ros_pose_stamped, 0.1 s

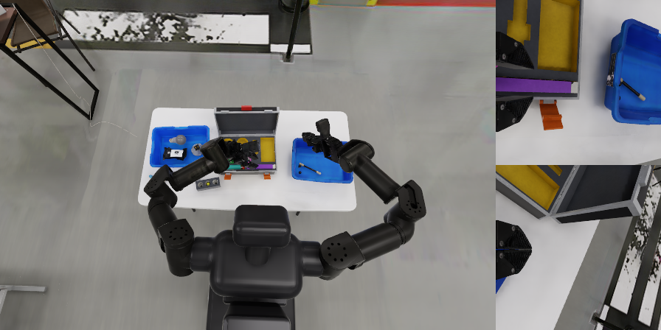R 569 -233 200, 61 37 -71, 52 -86 0, 0. L 441 6 132, 5 -54 -84, -100 -8 0, 34. Camera 26 19 1330, 31 2 -95, 5 -100 0
right_pose: {position: {x: 0.5691, y: -0.2334, z: 0.2004}, orientation: {x: -0.890, y: -0.248, z: -0.369, w: 0.104}}
right_gripper: {position: 0.0000}
left_pose: {position: {x: 0.4407, y: 0.0058, z: 0.1321}, orientation: {x: 0.706, y: -0.650, z: 0.208, w: 0.191}}
left_gripper: {position: 0.0336}

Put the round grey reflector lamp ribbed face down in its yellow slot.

right_pose: {position: {x: 0.5692, y: -0.2336, z: 0.2003}, orientation: {x: -0.889, y: -0.248, z: -0.369, w: 0.104}}
left_pose: {position: {x: 0.4513, y: 0.0412, z: 0.1404}, orientation: {x: 0.728, y: -0.629, z: 0.205, w: 0.181}}
left_gripper: {position: 0.0341}
